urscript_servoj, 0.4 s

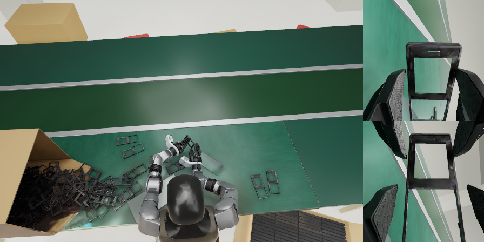R joints -46 -23 66 14 5 41 -53, 397 -75 86, 100 -1 3, -3 -33 94, 71. L joints -64 7 6 62 -68 44 -11, 433 -42 98, 59 -76 -26, 0 -32 95, 51. Camera -130 23 1117, 57 -3 -82, -8 -100 -1
servoj([-0.8061, -0.4094, 1.1569, 0.2472, 0.0818, 0.7177, -0.9181]) # right
rq_move(34) # right
servoj([-1.1164, 0.1195, 0.1012, 1.0744, -1.1843, 0.7762, -0.1883]) # left
rq_move(97) # left

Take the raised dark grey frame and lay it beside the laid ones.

servoj([-0.8102, -0.3984, 1.1508, 0.2618, 0.0847, 0.7193, -0.9215]) # right
rq_move(132) # right
servoj([-1.1172, 0.1204, 0.1005, 1.0761, -1.1843, 0.7763, -0.1892]) # left
rq_move(130) # left
